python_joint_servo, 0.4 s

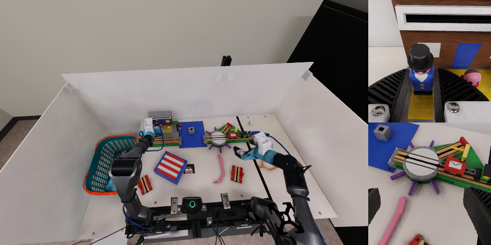R joints -21 49 -42 38 51 -53, 270 -256 209, 72 25 -65, 33 -94 0, 89. L joints -5 109 -61 -9 -13 6, 528 262 80, 85 -2 -52, -2 -100 1, 21. Camera -68 77 866, 62 -3 -79, -7 -100 -1
right.servo_j([-0.358, 0.862, -0.730, 0.668, 0.890, -0.920])
right.gripper.move(0.089)
left.servo_j([-0.095, 1.910, -1.058, -0.152, -0.222, 0.113])
left.gripper.move(0.021)

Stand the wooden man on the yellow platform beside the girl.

right.gripper.move(0.090)
left.servo_j([-0.097, 1.920, -1.043, -0.169, -0.258, 0.125])
left.gripper.move(0.006)
